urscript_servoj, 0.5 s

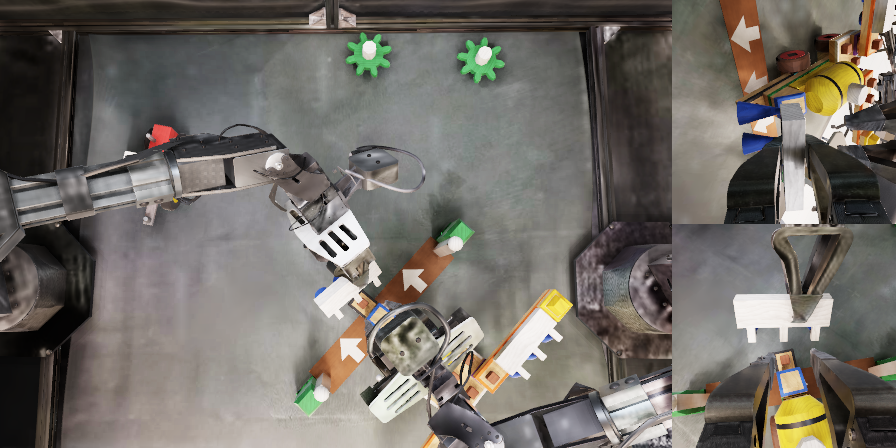R joints 27 3 21 -49 64 100, -37 -62 166, 54 45 -71, 64 -77 0, 26. L joints 18 18 4 -48 58 -3, 15 -31 144, -53 -46 -72, -53 -49 70, 15. Camera -6 -8 861, 12 1 -99, 0 -100 -1
servoj([0.4727, 0.0502, 0.3715, -0.8622, 1.1125, 1.7529]) # right
rq_move(153) # right
servoj([0.3204, 0.3104, 0.0652, -0.8305, 1.0076, -0.0491]) # left
rq_move(198) # left

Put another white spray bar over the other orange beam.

servoj([0.4797, 0.0408, 0.3723, -0.8700, 1.1088, 1.7549]) # right
rq_move(148) # right
servoj([0.3159, 0.2969, 0.0457, -0.8395, 1.0179, -0.0455]) # left
rq_move(255) # left
